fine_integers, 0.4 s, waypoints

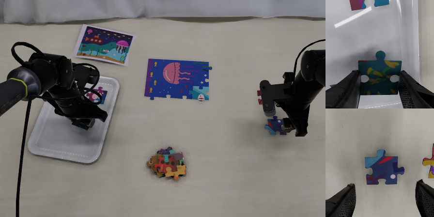R 354 -308 58, 0 -3 -100, 100 0 0, 63. L 343 208 55, 1 -3 -100, -36 -93 3, 44. Camera 4 -1 754, 47 0 -88, 1 -100 0
35396,-30766,5782,22088,22111,-325,6309,34263,20814,5533,30576,-5629,201,4416

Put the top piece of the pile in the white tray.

35384,-30768,5768,22089,22113,-330,6298,38324,28375,3218,30719,-2568,502,3820
